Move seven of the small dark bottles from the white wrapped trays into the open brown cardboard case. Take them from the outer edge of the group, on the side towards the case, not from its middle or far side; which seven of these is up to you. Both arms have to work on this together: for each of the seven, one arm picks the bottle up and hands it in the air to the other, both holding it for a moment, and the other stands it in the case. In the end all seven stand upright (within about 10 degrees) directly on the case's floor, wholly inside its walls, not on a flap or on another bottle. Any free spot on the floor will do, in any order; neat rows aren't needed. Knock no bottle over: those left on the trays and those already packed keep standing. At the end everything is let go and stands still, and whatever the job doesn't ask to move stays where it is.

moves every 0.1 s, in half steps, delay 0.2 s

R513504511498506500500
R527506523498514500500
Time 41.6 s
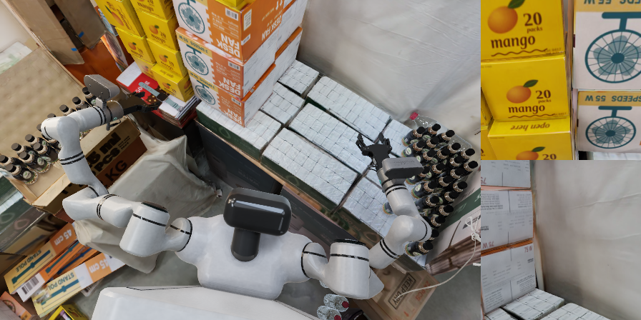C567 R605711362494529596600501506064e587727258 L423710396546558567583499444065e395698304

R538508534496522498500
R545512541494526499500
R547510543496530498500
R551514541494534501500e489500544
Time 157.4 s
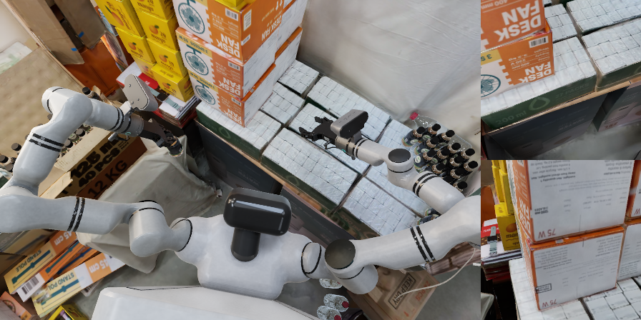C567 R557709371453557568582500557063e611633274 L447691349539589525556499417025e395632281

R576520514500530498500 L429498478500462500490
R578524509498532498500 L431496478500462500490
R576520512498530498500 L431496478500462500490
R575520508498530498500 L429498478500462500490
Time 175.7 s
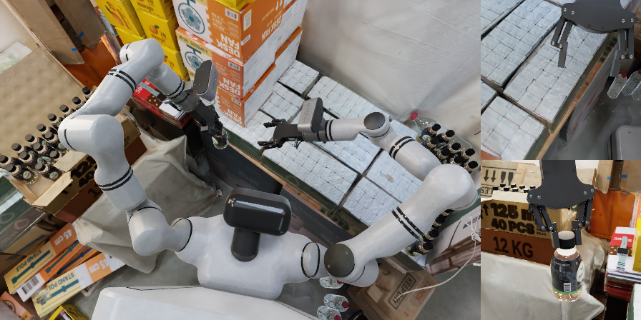C567 R518700356422557525531500595063e603633291 L482694357546589496493499400025e429616310

R559504509500514500500 L437488481502472498490
R559504509500516498500 L437490481502472498490
R555504510500516498500 L439490479504472498490
R554504512500518498500e519506470 L439490479504472498490
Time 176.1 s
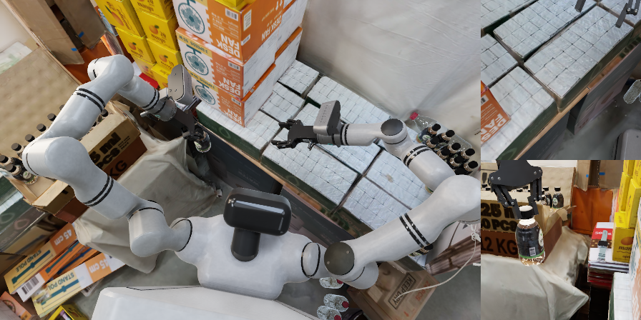C567 R529700357424557532539501592063e606633285 L468693353546589506515499401025e415617298

R546504513500516498500e517508474 L441490478504472498490
R542508511502512498500 L439492477502472500490
R527506509502508498500 L439492477502472498490
R517504506 L437494475502470498490
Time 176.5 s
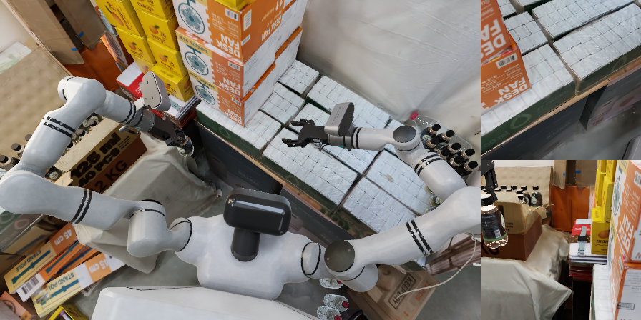C567 R538700359428557539548501588063e609633279 L455692349543589517538499408025e400626287

R511504505 L435496475502470500490
R508506503 L435500473500468500490
R508504503 L435500473500466500490
R508504503 L435500473500468500490
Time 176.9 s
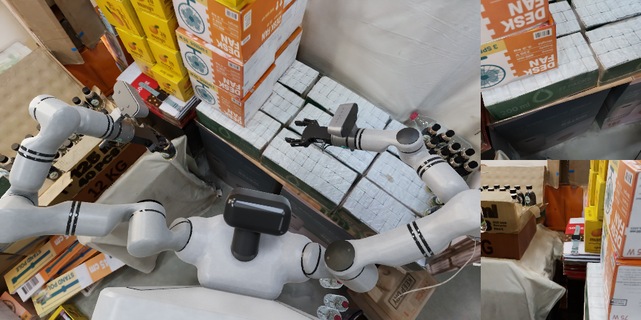C567 R539700359429557541550500587063e609633278 L442690344538588527558500418025e390640280

R506504503 L433500473500468500490
R506504503 L432500471500466500490
R506504503 L434500471500466500490
R506504503 L435500473498466500490
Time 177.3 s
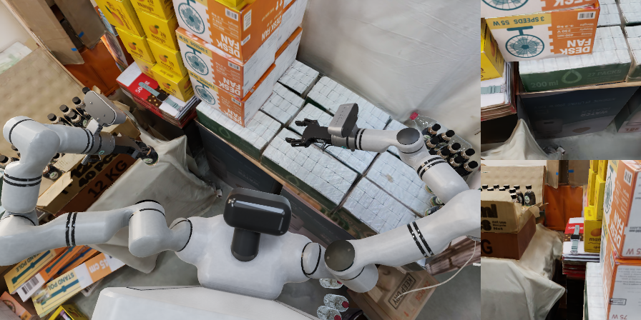C567 R540700359429557541550500587063e610633278 L429689339530588536576500435025e387648272

R506504503 L433500473498466500490
R506504503 L433498473500466500490
R504502504 L433498473500464498490
R504502504 L433498475500464498490
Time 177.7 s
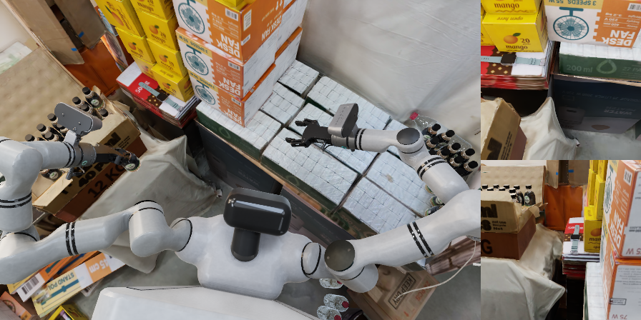C567 R540700359429557541550500587063e610633278 L415689334521588542589500455025e387653264

R502500502 L433498475500464500490
R502500502 L433498475500464500490
L433500475498466500490e521490457
L433500475498464500490e524484459
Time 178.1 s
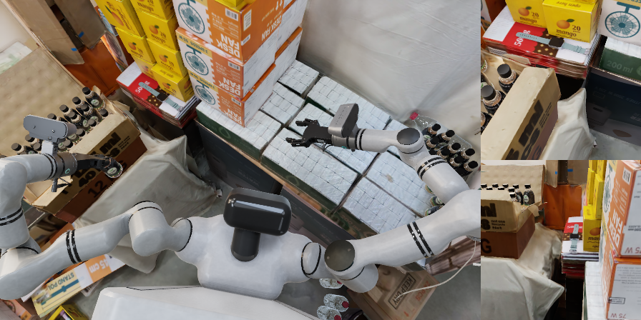C567 R540700359429557541550500587063e610633278 L403688330511588546597500477025e389655258

L431498476500462500490
L431496478500464500490
L432496481500464500490
L432498481500464500490
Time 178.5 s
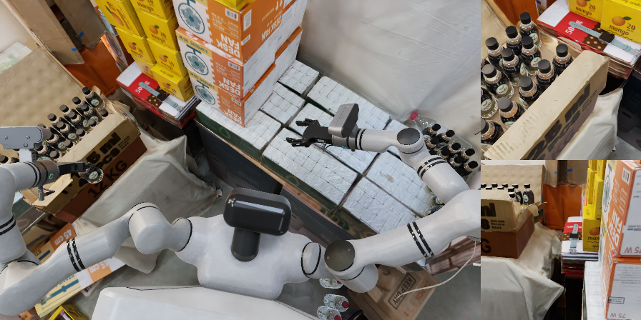C567 R540700359429558541550500587063e610633278 L387687325498588547600500506025e393653251

L432500481500464500490e514482484
L432498483500464500490e513480489
L430498486498464500490
L430498490498466500490
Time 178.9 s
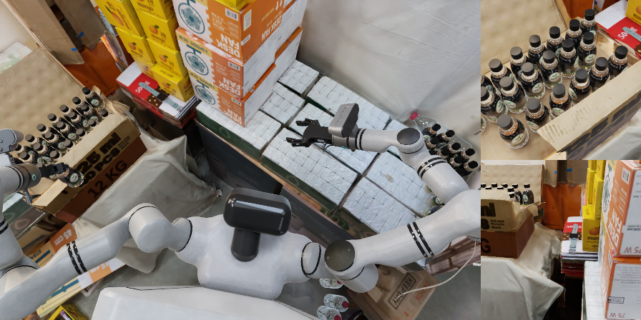C567 R540700359429558541550500586063e610633278 L373687322486588545595499531025e395650249

L433498493500466502490
L439498495500468502490
L459498496498480500490
L468498500498484500490
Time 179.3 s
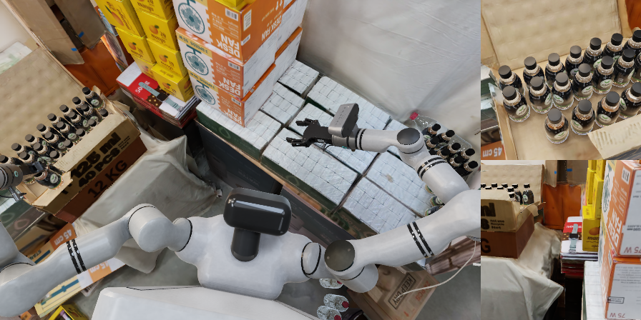C567 R540700359429558541550500586063e610633278 L359686320475588540584499555025e396647250

L468500504500484500490
L470500503500486502490
L476498503500488502490
L484498504500492500490
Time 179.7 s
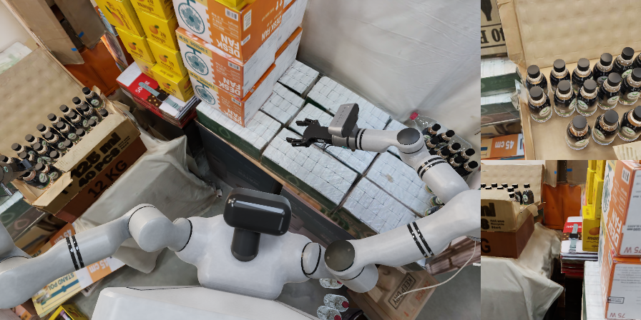C567 R540700359429558541550500586063e610633278 L352686319470588536577500564025e395644252

L486500504500494500490
L486500504500494500490
L486500504500492500490
L487500506500492500490
